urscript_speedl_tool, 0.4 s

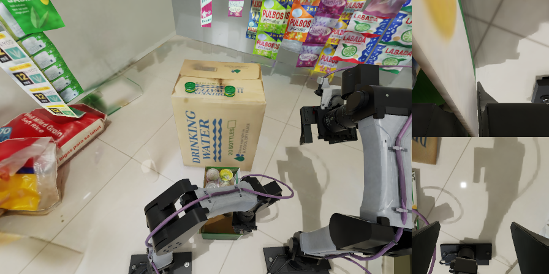R 328 480 368, 0 87 50, 100 -1 2, 87. L 103 753 170, -5 100 -3, 99 4 -16, 6. Camera 797, -2 78 63, 100 2 0

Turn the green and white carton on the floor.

speedl(in_tool([0.000, 0.000, 0.000, 0.00, 0.00, 0.00]), a=5) # right
rq_move(0) # right
speedl(in_tool([-0.020, -0.026, 0.003, 0.00, 0.00, 0.27]), a=5) # left
rq_move(255) # left
